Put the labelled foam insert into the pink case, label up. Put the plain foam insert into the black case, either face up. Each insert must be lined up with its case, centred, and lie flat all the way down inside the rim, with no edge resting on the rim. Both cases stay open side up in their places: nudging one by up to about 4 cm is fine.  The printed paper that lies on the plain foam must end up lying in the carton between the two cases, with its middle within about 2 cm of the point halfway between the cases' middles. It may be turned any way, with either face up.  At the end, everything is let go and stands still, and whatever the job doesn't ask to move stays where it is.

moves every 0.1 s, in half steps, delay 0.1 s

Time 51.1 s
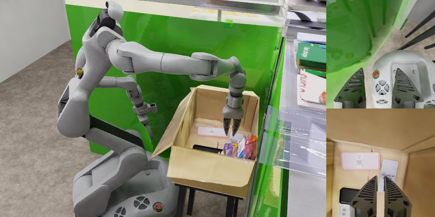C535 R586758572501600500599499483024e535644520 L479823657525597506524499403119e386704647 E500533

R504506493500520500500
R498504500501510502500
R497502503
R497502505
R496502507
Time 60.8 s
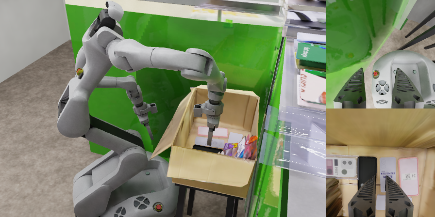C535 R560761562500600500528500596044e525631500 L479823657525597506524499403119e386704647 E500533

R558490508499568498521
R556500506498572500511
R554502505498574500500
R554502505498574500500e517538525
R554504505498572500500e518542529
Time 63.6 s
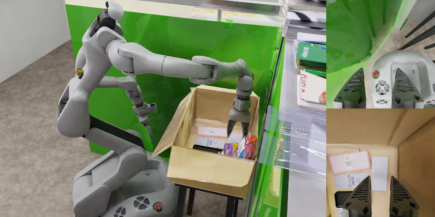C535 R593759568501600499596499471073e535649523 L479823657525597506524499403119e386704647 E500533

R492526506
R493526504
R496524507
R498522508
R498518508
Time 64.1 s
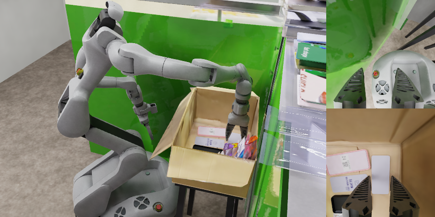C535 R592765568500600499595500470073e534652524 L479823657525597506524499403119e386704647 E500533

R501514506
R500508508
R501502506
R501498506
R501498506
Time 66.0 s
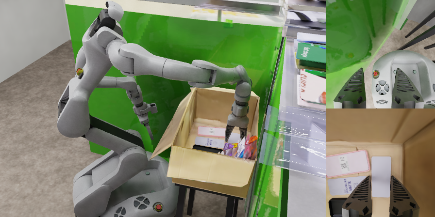C535 R592767569500600500595500470071e534654525 L479823657525597506524499403119e386704647 E500533

R499502498498500500494
R499502496
R499502496
R499502496
R497482495
R497462495
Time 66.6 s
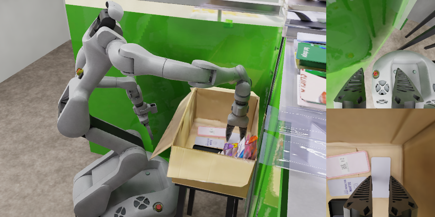C535 R592767569500600500595500470064e534653524 L479823657525597506524499403119e386704647 E500533

R490460489500482500500
R482468483500462500500
R476480482500444500500
R471486483502432499500
R465488483502428500500
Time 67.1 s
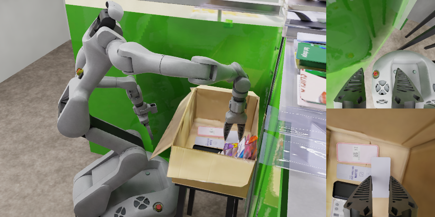C535 R587761566500600499600500500064e533645515 L479823657525597506524499403119e386704647 E500533

R463488483502428500500
R465490483502428500500
R463492483502428500500
R465492483502434500500e475492459
R467494484502442500500e478496466
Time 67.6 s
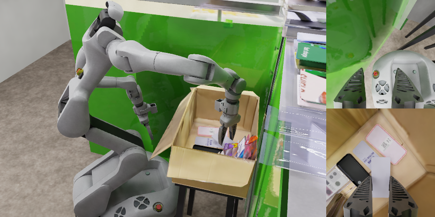C535 R578759560501600500580500560064e528638503 L479823657525597506524499403119e386704647 E500533

R472498487500456500500
R478498488500466502500
R491498494500482502500
R498500493
R502500492
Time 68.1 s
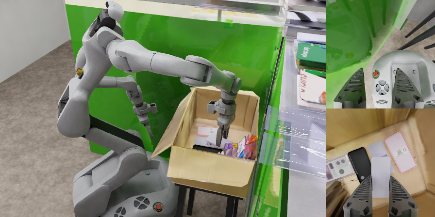C535 R574759559500600501559499581064e525637499 L479823657525597506524499403119e386704647 E500533

R499500494
R499502494
R499502494
R499502494
R499502494
R499502494
R499502496
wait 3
R489500495501496502500
R480500491503490505500
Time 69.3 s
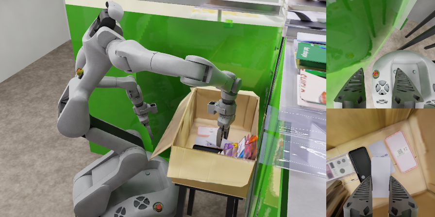C535 R573759558500600500559500581064e524637498 L479823657525597506524499403119e386704647 E500533

R466498486504484507500
R457498483506480510500
R445496480507476514500
R440496477506472516500
R446496476507474514500
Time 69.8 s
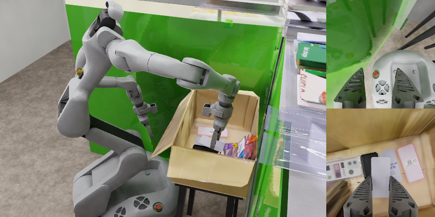C535 R563758554491599504544501590064e521637494 L479823657525597506524499403119e386704647 E500533

R449496479507478512500
R459496484506482510500
R468498486504486509500
R492508490501492504500
R510518492
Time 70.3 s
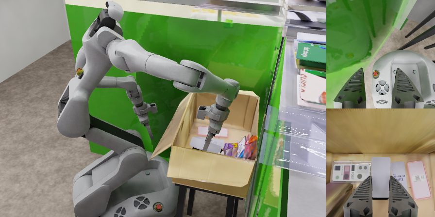C535 R552758550481598506528500596064e518638491 L479823657525597506524499403119e386704647 E500533

R513520497
R515518499501500496500
R514516503498500491500
R509514504497502489500e495494495
R507514504497502487500
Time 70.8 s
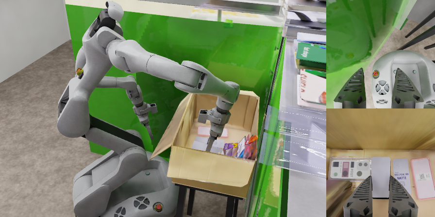C535 R555762548484599504527501596064e518639491 L479823657525597506524499403119e386704647 E500533

R512510503498502485500
R510510502499502485500
R508510502499502487500
R506508501499502489500
R505506503499500489500
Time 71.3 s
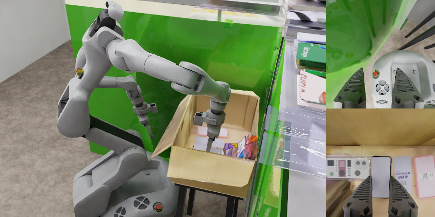C535 R556765548495600501527500596064e516639489 L479823657525597506524499403119e386704647 E500533

R505504503498500491500
R505502503498502491500
R506502501499502496509
R506502501500502498509
R506502501500502498507
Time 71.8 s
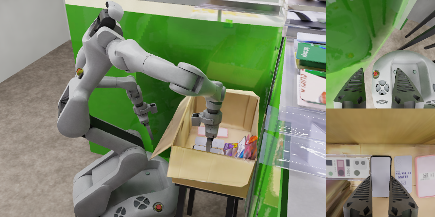C535 R556765548501600500527500596068e514639487 L479823657525597506524499403119e386704647 E500533

R504502501
hold
hold
hold
hold
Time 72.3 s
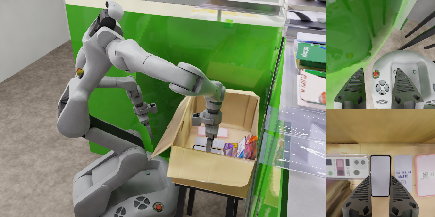C535 R557765548501600500527500596071e514638487 L479823657525597506524499403119e386704647 E500533

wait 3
R500480500
R500460500
R503432511500500500529
R504414524501500502529
R516398545502498500516
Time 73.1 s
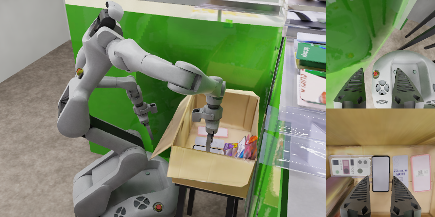C535 R557757548501600499528501596091e513636486 L479823657525597506524499403119e386704647 E500533

R522392555
R520400552
R518412546
R514432534e517448523
R514448526e513446522
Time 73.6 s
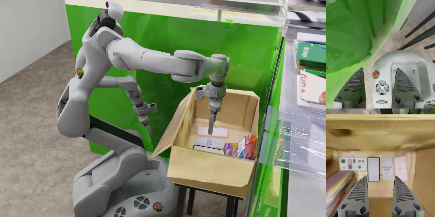C535 R559734560500600500527500596099e517627490 L479823657525597506524499403119e386704647 E500533

R515466516
R508484508
hold
hold
hold
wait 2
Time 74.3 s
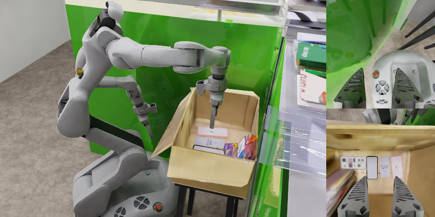C535 R561729562501600500527500596099e518621492 L479823657525597506524499403119e386704647 E500533

hold
hold
hold
hold
hold
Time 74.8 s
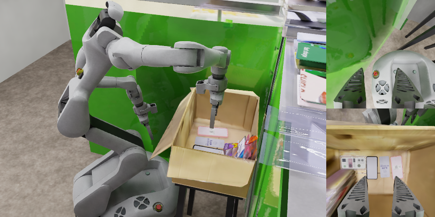C535 R561729562501600500527500596099e518621493 L479823657525597506524499403119e386704647 E500533

hold
hold
hold
hold
hold
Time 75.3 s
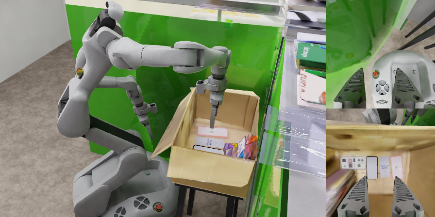C535 R561729562501600500527500596099e518621493 L479823657525597506524499403119e386704647 E500533

done
